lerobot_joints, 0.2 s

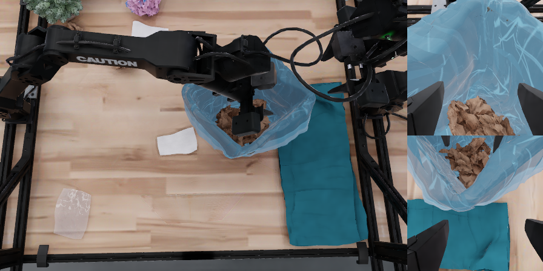R joints 7 57 74 -82 0 1, -17 -263 276, -4 43 -90, 100 9 0, 64. L joints -3 128 124 -39 -1 -1, -43 -151 215, -3 -72 -70, -100 4 0, 59. Camera -286 -10 875, 24 -1 -97, -2 -100 1
{"right_j1.pos": 7.3, "right_j2.pos": 56.8, "right_j3.pos": 74.1, "right_j4.pos": -81.6, "right_j5.pos": 0.4, "right_j6.pos": 0.6, "right_grip.pos": 80, "left_j1.pos": -3.0, "left_j2.pos": 127.8, "left_j3.pos": 124.0, "left_j4.pos": -38.6, "left_j5.pos": -1.3, "left_j6.pos": -1.2, "left_grip.pos": 73}

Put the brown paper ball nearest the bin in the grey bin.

{"right_j1.pos": 7.3, "right_j2.pos": 56.8, "right_j3.pos": 74.1, "right_j4.pos": -81.6, "right_j5.pos": 0.4, "right_j6.pos": 0.6, "right_grip.pos": 80, "left_j1.pos": -3.0, "left_j2.pos": 127.8, "left_j3.pos": 124.0, "left_j4.pos": -38.6, "left_j5.pos": -1.3, "left_j6.pos": -1.2, "left_grip.pos": 74}
